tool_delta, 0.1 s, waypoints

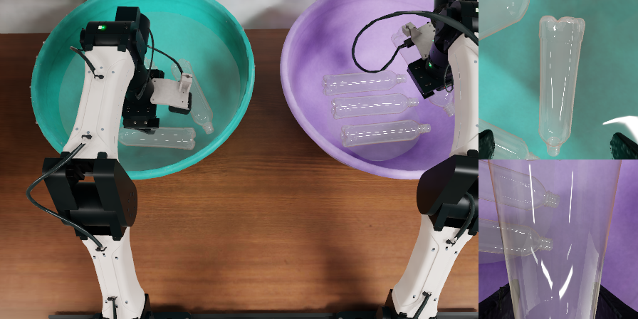R 384 704 444, 28 94 16, 89 -32 33, 50. L -197 749 406, 3 100 1, -2 1 -100, 77. Camera 900, -2 93 37, 100 2 0

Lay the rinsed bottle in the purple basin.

R496509521500496501458 L500504517497496504501
